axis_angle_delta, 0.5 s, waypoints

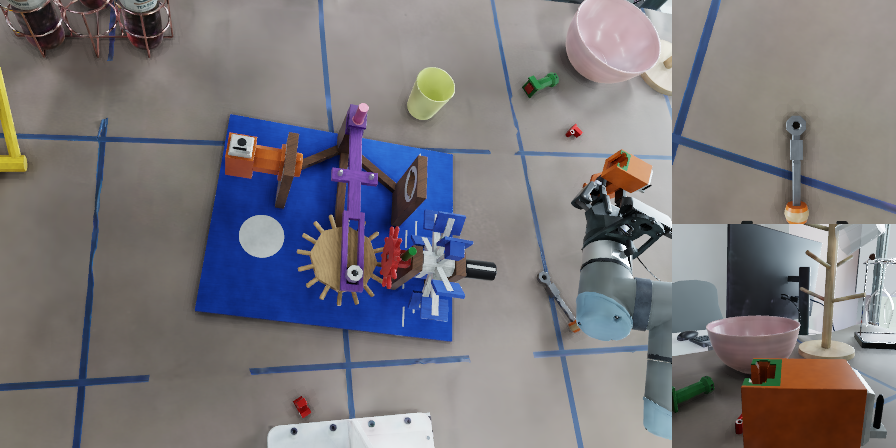R 492 -516 83, 83 -49 -26, -51 -86 0, 39. L 206 537 122, 9 2 -100, -31 95 -1, 59. Camera 152 199 850, 32 -22 -92, -8 -98 20

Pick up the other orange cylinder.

right position: 0.0 0.0 0.0; gripper: 0.0
left position: -0.6 0.4 -1.3; rotation: 0.80 0.07 0.60 0.2
